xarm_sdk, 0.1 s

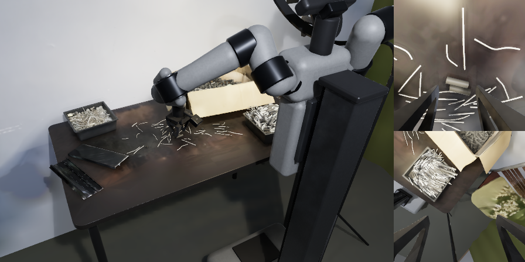R 281 -243 448, 31 1 -95, 64 -74 20, 89. L 419 240 33, 0 0 -100, -45 89 0, 47. Camera -582 678 814, 72 -38 -58, -46 -89 0
right.set_servo_cartesian([281.5, -243.2, 448.4, 168.2, -13.6, 43.4])
right.set_gripper_position(842)
left.set_servo_cartesian([419.3, 239.5, 33.1, 179.8, 0.0, -153.5])
left.set_gripper_position(445)

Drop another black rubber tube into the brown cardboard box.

left.set_servo_cartesian([419.2, 239.3, 29.1, 180.0, 0.5, -153.4])
left.set_gripper_position(449)
